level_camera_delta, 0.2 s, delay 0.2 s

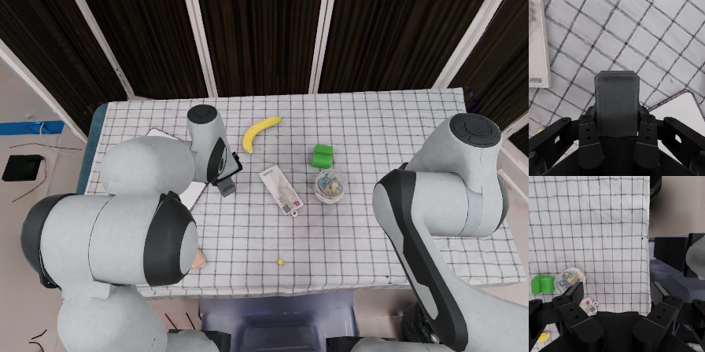R 297 748 279, 1 100 1, -4 1 -100, 85. L -150 985 470, 1 100 -3, -84 -1 -54, 41. Camera 1077, -1 90 43, 100 2 0

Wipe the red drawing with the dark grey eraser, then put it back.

L596519431503498502460
